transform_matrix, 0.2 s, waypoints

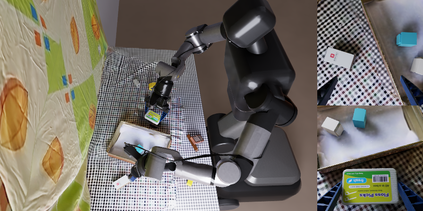R 415 -24 93, 30 42 -85, 82 -58 0, 89. L 498 279 120, 36 -29 -89, -65 -76 -2, 101. Camera 413 694 1259, -2 -56 -83, -100 3 0
right matrix: 0.493 0.816 0.303 0.415 0.697 -0.578 0.424 -0.024 0.521 0.002 -0.853 0.093; gripper: 0.089
left matrix: 0.669 -0.652 0.357 0.498 -0.586 -0.758 -0.287 0.279 0.458 -0.017 -0.889 0.120; gripper: 0.101

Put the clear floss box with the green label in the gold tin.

right matrix: 0.456 0.844 0.282 0.416 0.721 -0.537 0.438 0.001 0.521 0.004 -0.854 0.093; gripper: 0.048
left matrix: 0.667 -0.652 0.361 0.498 -0.586 -0.758 -0.287 0.279 0.461 -0.020 -0.887 0.120; gripper: 0.100
